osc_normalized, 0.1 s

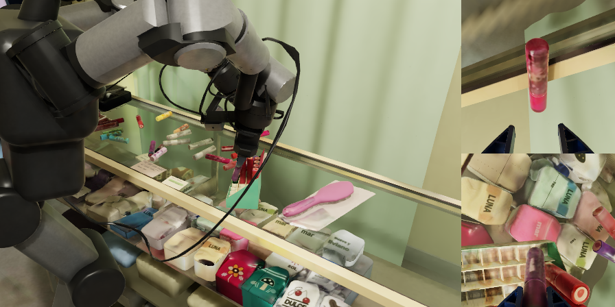R 377 -218 102, 2 41 -91, 63 70 33, 16. L 588 25 71, 50 -5 -86, 9 100 0, 29. Camera -156 -1016 648, 47 74 -48, 84 -54 -1

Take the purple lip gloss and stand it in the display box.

[-0.006, 0.001, -0.011, 0.000, 0.000, 0.000, 1.00, -0.003, 0.002, -0.010, 0.000, 0.000, 0.000, 0.42]
